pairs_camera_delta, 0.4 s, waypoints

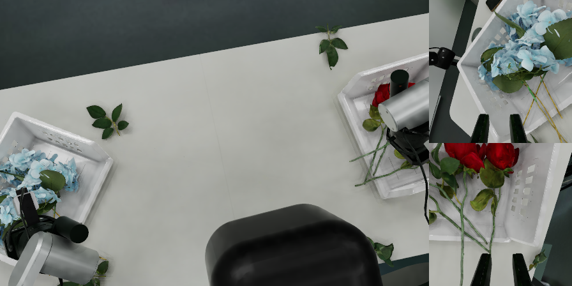R 481 25 1005, 34 44 83, 46 70 -55, 21. L -428 207 920, -62 -1 79, 76 -25 60, 21. Camera 1158, 0 -28 -96

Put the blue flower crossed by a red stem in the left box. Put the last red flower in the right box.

R: position x=+1 y=-7 z=-16 rotation rx=+0.3 ry=+0.5 rz=-0.6 grip=+1 | L: position x=+2 y=-3 z=-16 rotation rx=+0.0 ry=-0.2 rz=+0.3 grip=+1
